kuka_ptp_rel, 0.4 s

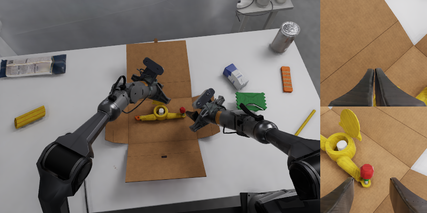R joints 29 94 -37 -77 -20 59, 346 -137 89, 56 49 -67, 64 -77 -3, 41. L joints -33 116 -90 -20 27 28, 442 -28 111, 46 -48 -75, -73 -69 -1, 0. Camera -2 3 875, 43 -3 -90, -12 -99 -3

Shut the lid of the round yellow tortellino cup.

R: PTP_REL {A1 0.13, A2 2.18, A3 -0.91, A4 -2.85, A5 -0.78, A6 1.97}
R: GRIP(40.4)
L: PTP_REL {A1 0.03, A2 0.00, A3 0.09, A4 -0.09, A5 -0.09, A6 0.10}
